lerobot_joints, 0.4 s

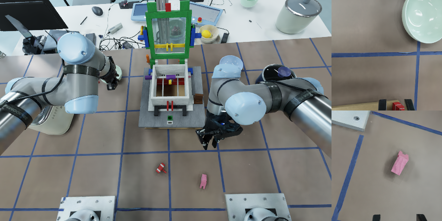R joints 96 -88 112 -85 -83 169, 309 -173 158, -51 6 -86, -21 96 19, 36. L joints -95 -96 -105 -45 95 -97, 596 213 251, 40 4 -92, 91 7 40, 19. Camera 182 -28 795, 41 4 -91, -2 -100 -6
{"right_j1.pos": 96.4, "right_j2.pos": -87.6, "right_j3.pos": 111.7, "right_j4.pos": -84.5, "right_j5.pos": -83.5, "right_j6.pos": 169.4, "right_grip.pos": 42, "left_j1.pos": -94.6, "left_j2.pos": -96.1, "left_j3.pos": -105.5, "left_j4.pos": -44.6, "left_j5.pos": 94.6, "left_j6.pos": -96.7, "left_grip.pos": 22}

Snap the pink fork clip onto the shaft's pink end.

{"right_j1.pos": 93.1, "right_j2.pos": -85.9, "right_j3.pos": 121.7, "right_j4.pos": -88.1, "right_j5.pos": -80.3, "right_j6.pos": 192.0, "right_grip.pos": 41, "left_j1.pos": -94.6, "left_j2.pos": -96.1, "left_j3.pos": -105.5, "left_j4.pos": -44.6, "left_j5.pos": 94.6, "left_j6.pos": -96.7, "left_grip.pos": 21}
